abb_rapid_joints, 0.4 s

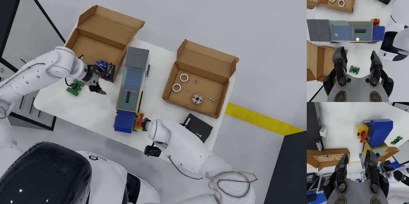R joints 25 -43 -37 -124 -128 -41 -26, 343 -118 205, 14 27 -95, -21 95 23, 50. L joints 25 -37 -31 -102 5 -34 -72, 430 131 269, 11 -55 -83, -98 -20 0, 74. Camera 174 -186 1321, 24 9 -97, 36 -93 1
T_ROB_R: MoveAbsJ [24.7,-43.1,-36.7,-124.0,-127.6,-40.8,-26.0], vmax, fine, tool0;
T_ROB_R: g_MoveTo 50.2;
T_ROB_L: MoveAbsJ [25.5,-37.0,-30.5,-102.4,5.5,-34.1,-71.5], vmax, fine, tool0;
T_ROB_L: g_MoveTo 73.9;

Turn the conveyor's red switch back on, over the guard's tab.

T_ROB_R: MoveAbsJ [24.6,-43.0,-36.7,-124.3,-127.6,-40.6,-26.0], vmax, fine, tool0;
T_ROB_L: g_MoveTo 74.5;
